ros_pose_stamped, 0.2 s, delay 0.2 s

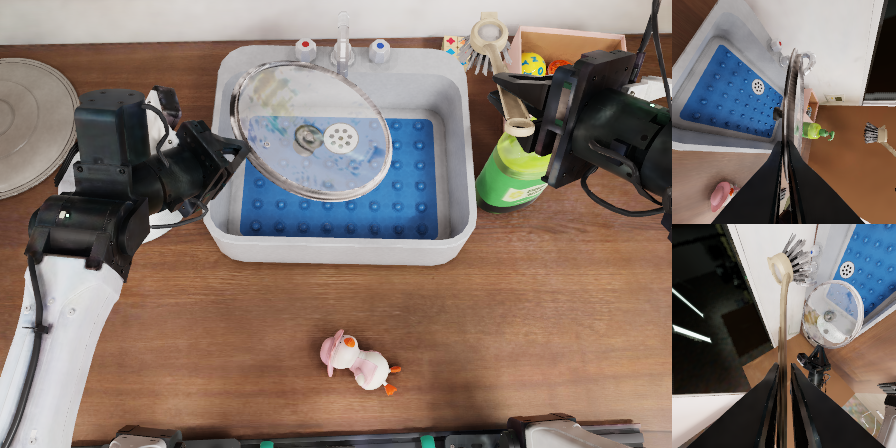R 317 -144 476, 69 57 -44, -57 7 -82, 13. L 363 121 291, 60 -56 -57, 24 -56 79, 6. Camera 31 16 894, 36 -2 -93, -3 -100 1
right_pose: {position: {x: 0.3167, y: -0.1444, z: 0.4758}, orientation: {x: -0.672, y: 0.516, z: -0.118, w: 0.518}}
right_gripper: {position: 0.0135}
left_pose: {position: {x: 0.3625, y: 0.1213, z: 0.2910}, orientation: {x: 0.851, y: 0.252, z: 0.236, w: 0.396}}
left_gripper: {position: 0.0060}

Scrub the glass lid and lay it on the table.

right_pose: {position: {x: 0.3481, y: -0.0987, z: 0.4425}, orientation: {x: -0.726, y: 0.444, z: -0.028, w: 0.525}}
right_gripper: {position: 0.0000}
left_pose: {position: {x: 0.3710, y: 0.0787, z: 0.3172}, orientation: {x: 0.777, y: 0.269, z: 0.192, w: 0.535}}
left_gripper: {position: 0.0000}
